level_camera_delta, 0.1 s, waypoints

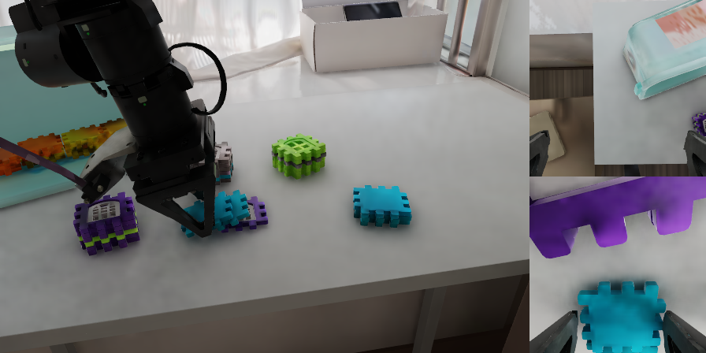R -72 230 337, 23 97 5, -11 -3 99, 54. L -391 -62 338, -7 88 46, 99 1 13, 90. Camera 251, -2 51 86, 100 4 0

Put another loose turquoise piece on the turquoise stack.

R500499500500500501484 L500500500
